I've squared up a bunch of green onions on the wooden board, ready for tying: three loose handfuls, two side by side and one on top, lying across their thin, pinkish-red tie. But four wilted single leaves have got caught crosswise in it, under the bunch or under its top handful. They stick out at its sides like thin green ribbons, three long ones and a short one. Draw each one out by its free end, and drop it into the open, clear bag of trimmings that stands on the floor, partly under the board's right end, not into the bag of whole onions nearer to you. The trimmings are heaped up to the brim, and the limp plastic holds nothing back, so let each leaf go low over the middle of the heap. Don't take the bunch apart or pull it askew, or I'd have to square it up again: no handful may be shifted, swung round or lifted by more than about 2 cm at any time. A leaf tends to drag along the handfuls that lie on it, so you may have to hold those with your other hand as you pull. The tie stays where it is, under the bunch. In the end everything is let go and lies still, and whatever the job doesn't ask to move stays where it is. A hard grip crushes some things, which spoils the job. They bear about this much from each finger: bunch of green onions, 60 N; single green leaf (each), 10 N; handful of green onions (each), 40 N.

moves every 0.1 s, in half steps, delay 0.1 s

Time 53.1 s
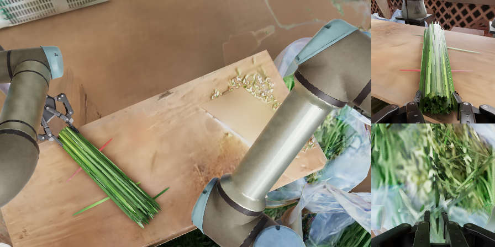C572 R614890406500600500422500563018 L425837352561554442432500427046

L501506498
L501506498
hold
hold
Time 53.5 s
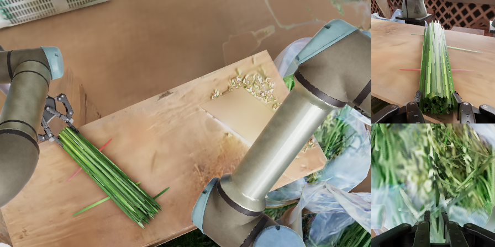C572 R614890406500600500422500563018 L425837352561554442432500427046

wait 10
R503482504
R510434511
R518366522
R520306523
R513268515
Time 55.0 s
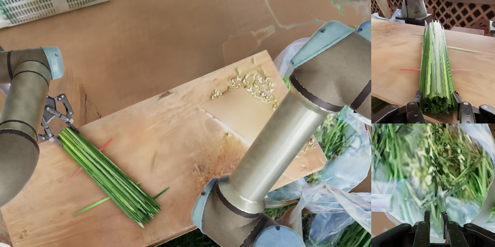C572 R616875409500600500422500563018 L425837352561554442432500427046

R501256498
R487270485
R482312478
R484376482
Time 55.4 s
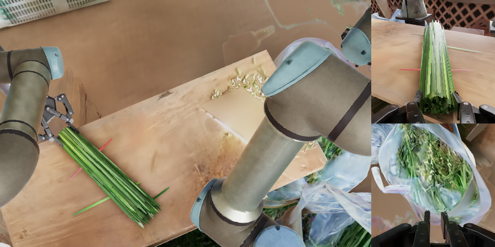C572 R616833408500600500422500563018 L425837352561554442432500427046

R492444489
R497488496
hold
hold
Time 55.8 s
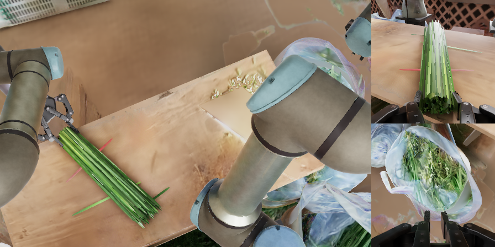C572 R614822406500600500422500563018 L425837352561554442432500427046

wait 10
R491498500
R462494502
R416486504500502500500
R368478503500504500500
R330474494500506500500
R297472479500508500500
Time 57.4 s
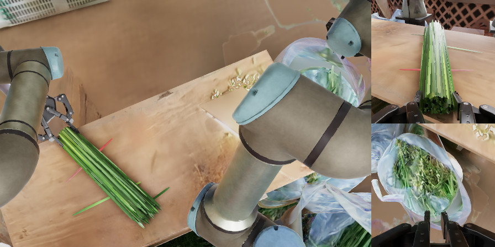C572 R602820407500600500423500564018 L425837352561554442432500427046

R274472459500508500500
R258474436502508501500
R255478410502508501500
R257484382503510499500
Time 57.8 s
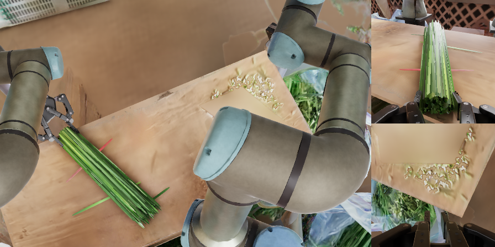C572 R558816398500600500427500568018 L425837352561554442432500427046

R271490358501512498500
R289498333500510500500
R316504319500510500500
R342512307500510500500
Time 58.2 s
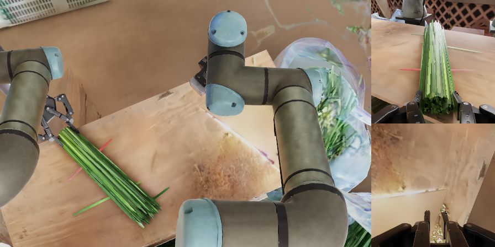C572 R517815372500600500431500573018 L425837352561554442432500427046

R373518306500510500500
R403522309500510500500
R430526322500508500500
R452526340500508500500
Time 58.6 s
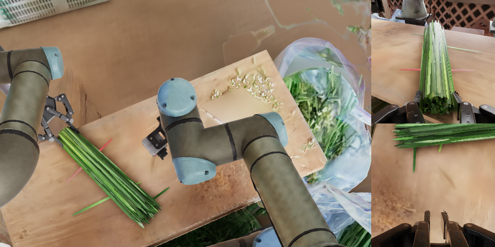C572 R496818342500600500435500576018 L425837352561554442432500427046

R471526362
R483524388500506500500
R490518418
R497510450
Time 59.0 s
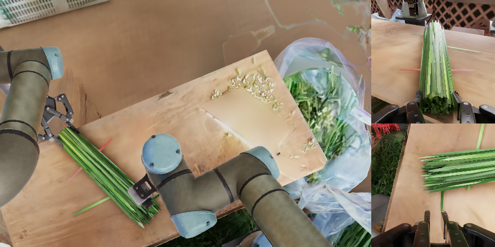C572 R489823314500600500439500579018 L425837352561554442432500427046

R500504478
R501500494
hold
hold
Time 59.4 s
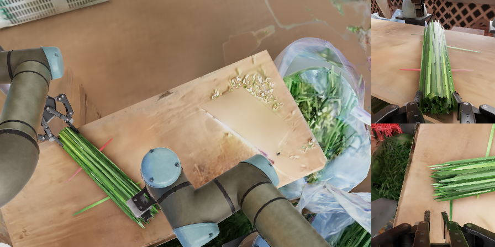C572 R489824309500600500439500580018 L425837352561554442432500427046

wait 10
R492516512
R478550532
R465584545
R471584537
R485550517
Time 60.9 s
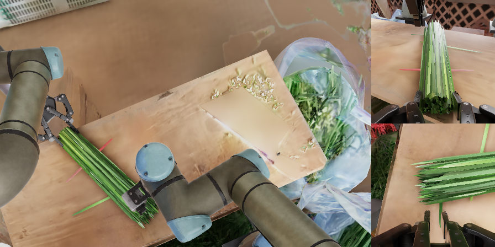C572 R485833315500600500439500580018 L425837352561554442432500427046

R498516504
R502502496
hold
hold
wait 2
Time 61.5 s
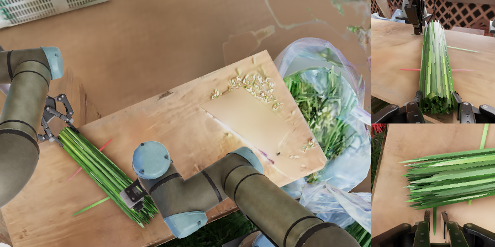C572 R483837316500600500439500580018 L425837352561554442432500427046

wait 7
R500502500
R500504500
R500506500
R500506500
R500506500
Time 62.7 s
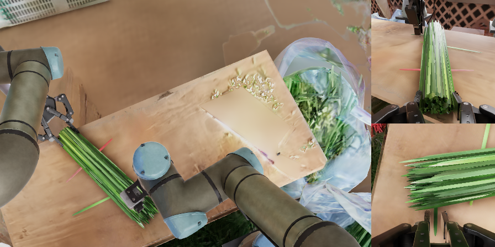C572 R484837316500600500439500580018 L425837352561554442432500427046

R500506500
R500504500
R500504500
hold
